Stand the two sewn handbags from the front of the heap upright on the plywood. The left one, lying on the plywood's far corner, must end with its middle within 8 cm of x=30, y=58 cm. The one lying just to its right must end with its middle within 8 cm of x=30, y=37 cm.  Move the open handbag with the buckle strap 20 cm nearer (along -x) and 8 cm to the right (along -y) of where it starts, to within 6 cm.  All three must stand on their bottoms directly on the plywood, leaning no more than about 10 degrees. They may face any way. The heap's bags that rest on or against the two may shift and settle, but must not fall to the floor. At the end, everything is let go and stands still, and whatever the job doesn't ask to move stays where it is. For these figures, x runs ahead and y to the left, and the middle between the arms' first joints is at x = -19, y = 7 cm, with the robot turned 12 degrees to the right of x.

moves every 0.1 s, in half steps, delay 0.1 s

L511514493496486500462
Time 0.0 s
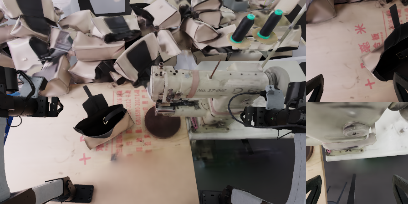C561 R599645317503589545600500494099 L407646326504590544600498496099

L522530484492472497462
L528536478492460497481
L526528476496452500500
L522526476498448500500
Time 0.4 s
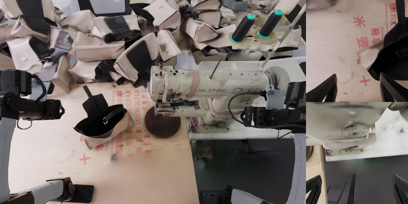C561 R599645317503589545600500494099 L412652324501593537600496506061

L520528476498444500500
L520530478496442500500
L520528478498442500500
L520530478498442500500
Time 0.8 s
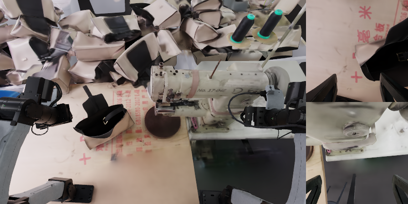C561 R599645317503589545600500494099 L417659320493595530596498529061

L520532474496442500500
L518530476496446500500
L516528481498450500500
L513524487498458500500
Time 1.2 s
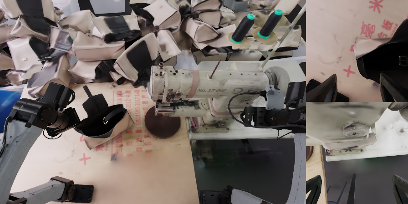C561 R599645317503589545600500494099 L422665316486596524586500552061

L507516493498470500500
L505512494500476502500
L507512493500480502500
L509514491498482502500
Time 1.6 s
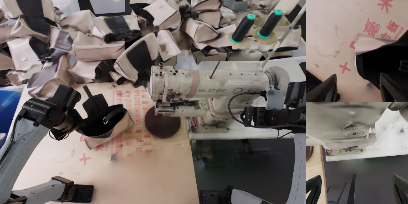C561 R599645317503589545600500494099 L423668314484597520577500564061

L507514491498482502500
L507514493498484502500
L507512493498484502500
L505508494498488504500
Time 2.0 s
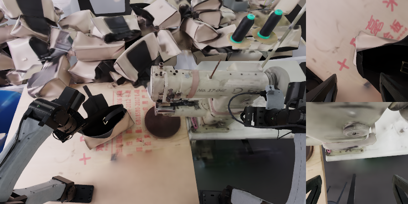C561 R599645317503589545600500494099 L425670313483597517571500571061

L502504496498492504500
hold
hold
hold
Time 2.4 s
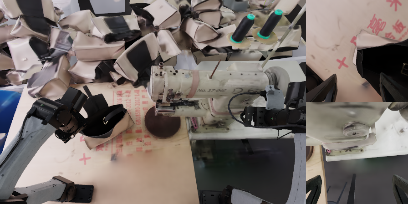C561 R599645317503589545600500494099 L425671312482597515567501574061

hold
hold
hold
hold
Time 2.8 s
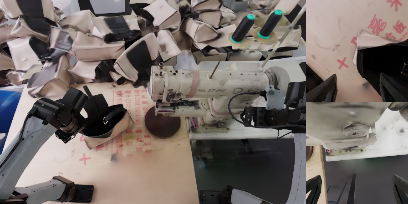C561 R599645317503589545600500494099 L425671312481597515567502574061

hold
hold
L500522502
L498546504
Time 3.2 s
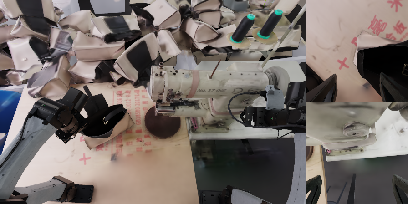C561 R599645317503589545600500494099 L425671312480597515568502574061

L496562502
L492558499
L492538499
L490528499
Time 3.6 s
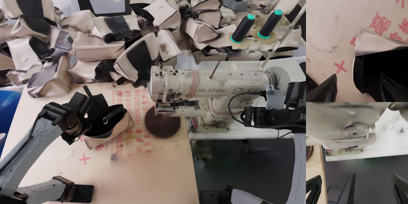C561 R599645317503589545600500494099 L425681313480597514567504574061

L490524503
L488524503
L490514501
L490510499
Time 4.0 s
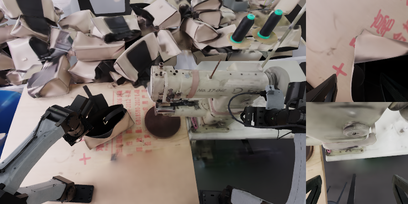C561 R599645317503589545600500494099 L425685313480597513568504574061

L492512501
L490514503
L490514503
L490516503
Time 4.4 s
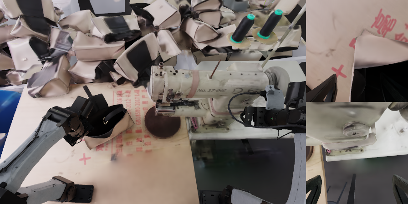C561 R599645317503589545600500494099 L424688314480597514568504574061

L490512501
L492506499
L494502499
L494502499
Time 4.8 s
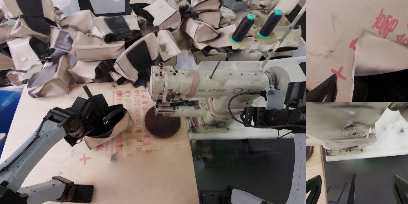C561 R599645317503589545600500494099 L424689314480597514568504574061

L494500499
L494500501
L496498500
hold
hold
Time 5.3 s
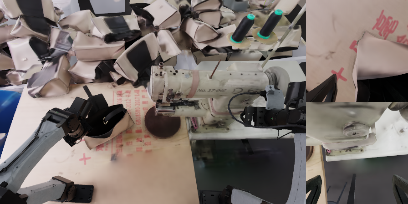C561 R599645317503589545600500494099 L423689314480597514568503573061

hold
hold
L502502500500500498494
L502500500500500498494
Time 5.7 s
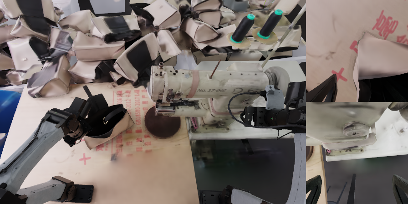C561 R599645317503589545600500494099 L423689314480597515568503573060

L502500500500500498488
L502500500500500500488
L500500500500500500488
L500500500500500500488
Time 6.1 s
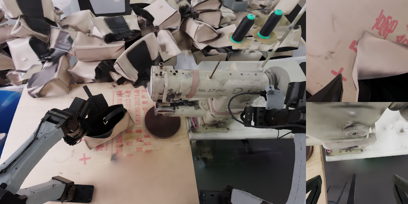C561 R599645317503589545600500494099 L423689314481597515568502573044

L500500500500500500488
L500500500500500500488
L500500500500500500488
L498500498500500502488
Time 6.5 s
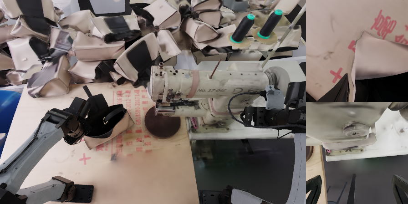C561 R599645317503589545600500494099 L424689314481597516568501573026

L496500496498500502488
L496500496498500502489
L498502498498500502491
L498500500500498502492
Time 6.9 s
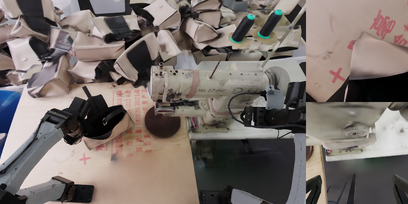C561 R599645317503589545600500494099 L424689314482597516568501573016

L498500500500498502495
L498500500500498502495
L500488502500498500504
L500476502
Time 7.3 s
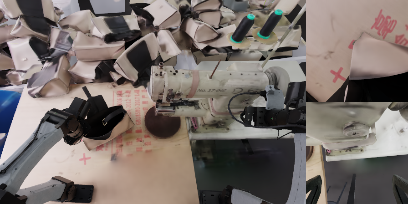C561 R599645317503589545600500494099 L423689314481597515568502573016

L500464504
L505452514506500499500
L506458521510500497500
L510468525512500497500
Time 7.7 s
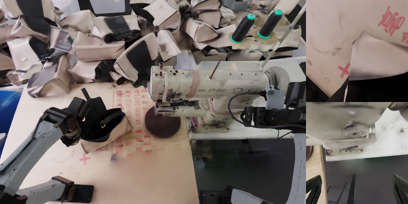C561 R599645317503589545600500494099 L422687311479597510568507573016

L510474525512498495500
L510474525512498495500
L510474525511498495500
L510474525511500495500
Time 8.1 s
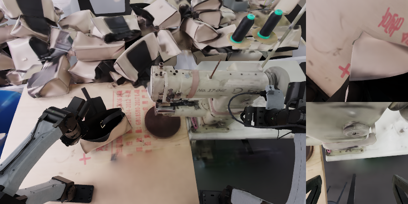C561 R599645317503589545600500494099 L422686311479597511568507573015

L508482521508500497500
L505492511
L503496506
L504498504
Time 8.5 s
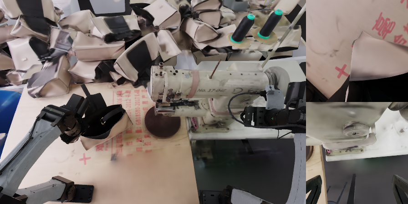C561 R599645317503589545600500494099 L423683313480597514568504573015

L504498504
hold
hold
L511500493502514498500
L522500482502530498500
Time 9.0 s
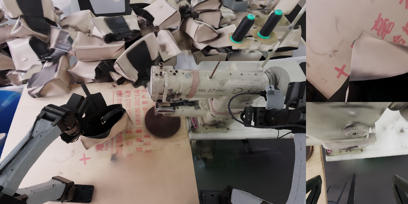C561 R599645317503589545600500494099 L423683314480597514568503573015

L529500472500544498500
L532504461498554500500
L532512455494556501500
L532516453492558501500
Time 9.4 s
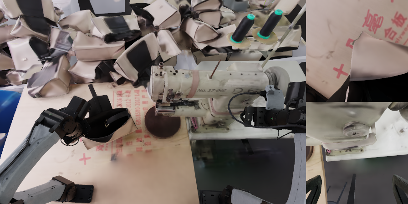C561 R599645317503589545600500494099 L427681313484596521580500560015

L532516453492558501500
L532516453494560501500
L534516453494560499500
L534518453492560499500
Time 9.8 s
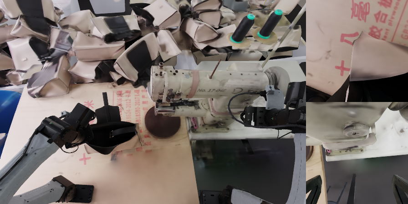C561 R599645317503589545600500494099 L432681308489596525593501536015

L532518453492558501500
L532520453492558501500
L532520453492558501500
L532518453492560501500
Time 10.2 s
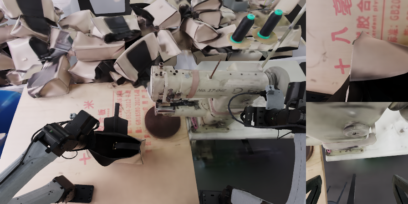C561 R599645317503589545600500494099 L437681304495596527599502510015

L528526456492554499500
L524534460492546499500
L515534465492534501500
L509534471490522501500
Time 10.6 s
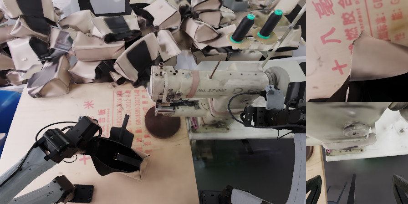C561 R599645317503589545600500494099 L442682300501596528599503487015

L504534474492514499500
L502536476492510499500
L500538476492510499500
L500538476492510499500
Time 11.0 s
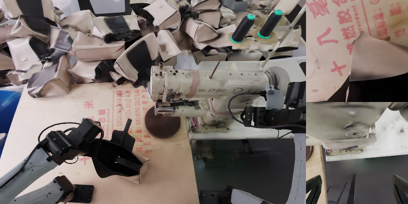C561 R599645317503589545600500494099 L442685300502596527599503483015

L500536476492510499500
L500530476490510499500
L500524476490508499500
L500522476492508499500
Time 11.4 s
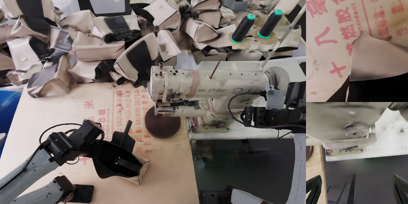C561 R599645317503589545600500494099 L442687300502596527598503482015

L500522478492508499500
L500522478492508499500
L500520478492508499500
L500516480492506499500
L501512486494506499500
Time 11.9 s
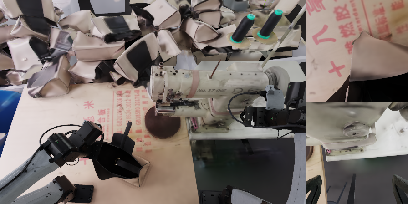C561 R599645317503589545600500494099 L442688298503597526598502481015

L501508490
L501506494
L501506494
L501506494
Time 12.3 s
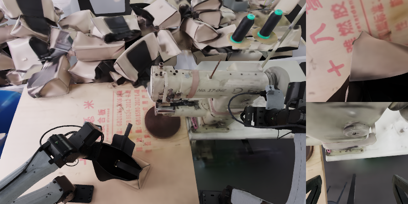C561 R599645317503589545600500494099 L442689298504597525598502479015

L500506496
L498506496
L498504496
L500504496
L500504496
L500504496
L500504496
L500504496
L500504496498500502540
L500502496498500502540
L496482502502498502540
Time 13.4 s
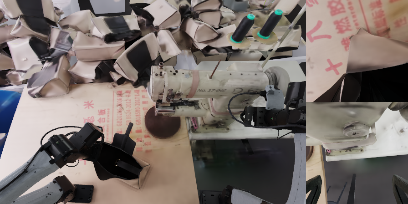C561 R599645317503589545600500494099 L443690296505598521597500477043

L491462507508496503540
L489426505512494499535
L493390509516492495515
L479400530524482484500
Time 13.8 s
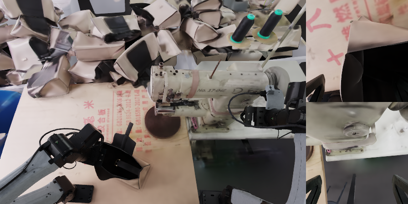C561 R599645317503589545600500494099 L441687291502599515597502476096

L466426547526472476500
L443460555523464472500
L436474562523464470500
L432488558521468472500
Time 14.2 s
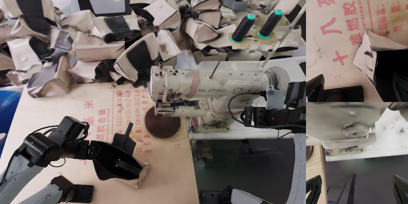C561 R599645317503589545600500494099 L435678297511596525599490493097

L431498550514472473500
L433500548514472473500
L435498550517474471500
L437500551517474471500
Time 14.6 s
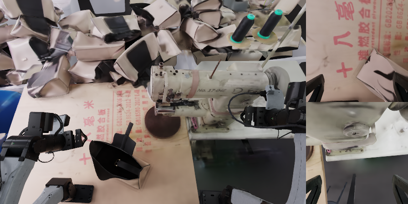C561 R599645317503589545600500494099 L423679305520592535595473515097

L435500552517472471500
L435500550515470471500
L433500550515468471500
L431500550515468469500
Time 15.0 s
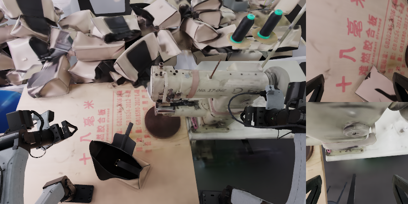C561 R599645317503589545600500494099 L412681314528585545585456530097

L429500550515466469500
L429500550513464469500
L429500548511462469500
L427502550509460467500
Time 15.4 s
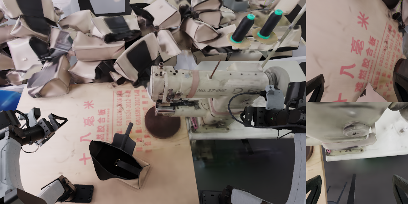C561 R599645317503589545600500494099 L401682322533576556570441539097

L423506551509458467500
L445500535506468474500
L447502535504466474500
L438506543506464474500
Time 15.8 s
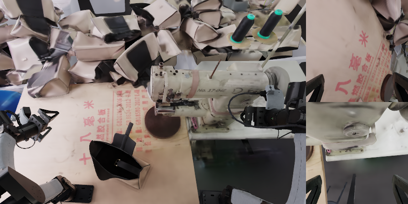C561 R599645317503589545600500494099 L392685330534568565553429546097

L443512535502468476500
L441518533501466472500
L434518540503464472500
L441516533500466474500
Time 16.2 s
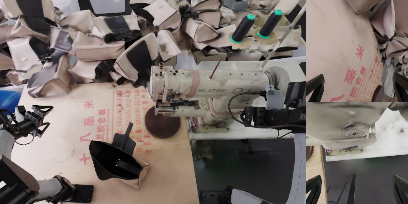C561 R599645317503589545600500494099 L384687337532561573540422548097

L439522533499464470500
L430518542503462470500
L437520534501466472500
L437522534499464468500
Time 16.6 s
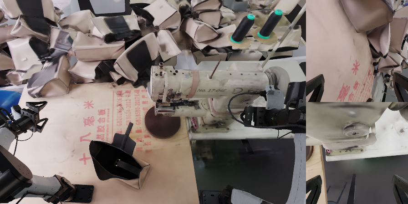C561 R599645317503589545600500494099 L376691345528554579523416549097

L426516541503462470500
L433514534501464472500
L428516538501462470500
L417508549505460472500
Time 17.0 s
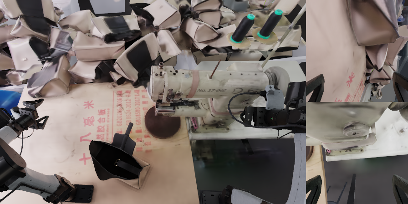C561 R599645317503589545600500494099 L369696351524549584505413549097

L422508541502464474500
L418508543500462474500
L413500548504462478500
L411500548504462480500
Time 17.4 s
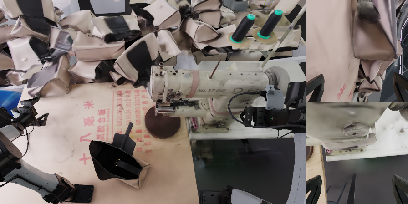C561 R599645317503589545600500494099 L364700356521545587489413548097

L430504544501468484500
L444502541501474492500
L448498539500478498500
L456494540500482502500
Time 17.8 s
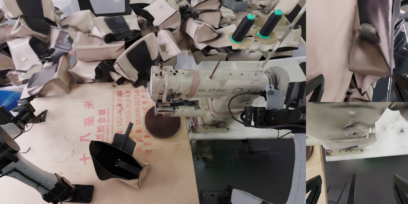C561 R599645317503589545600500494099 L357704362515542589474414545097

L460492539502484504500
L461490535502484504500
L461490533502486504500
L461490533504486504500
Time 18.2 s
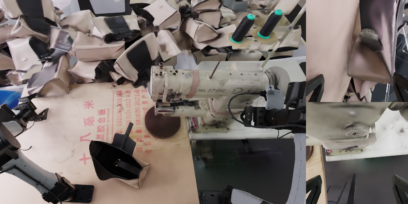C561 R599645317503589545600500494099 L356705365515542589472415545097

L463490533503486506500
L465490527501486506500
L466492521499486506500
L464492517499486506500
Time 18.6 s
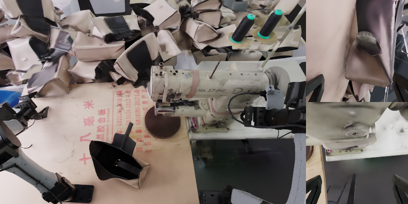C561 R599645317503589545600500494099 L356705367514541590472415544097

L464492517501488506500
L464490517501488506500
L464492517501488506500
L471492511500488504500
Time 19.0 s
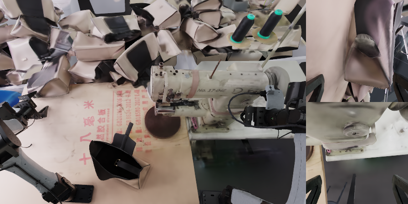C561 R599645317503589545600500494099 L355705369512541590471414543097

L481492506500492504500
L489492505
L496494504
L500496502
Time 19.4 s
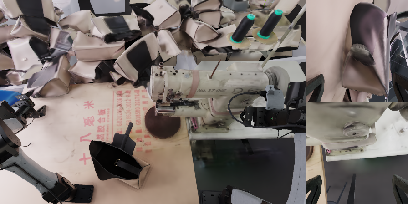C561 R599645317503589545600500494099 L352705370508542590471414543097

L502496500
L502496500
L502496500
L502496500
L502496500
L502496500
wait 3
L504504518
L505512537502504500500
L506516549
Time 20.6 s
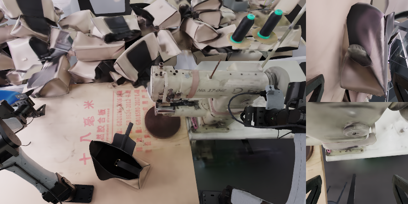C561 R599645317503589545600500494099 L352704371508541591472413542097

L506526547
L501522528496498496500
L498516526496496498500
L494516524496494498500
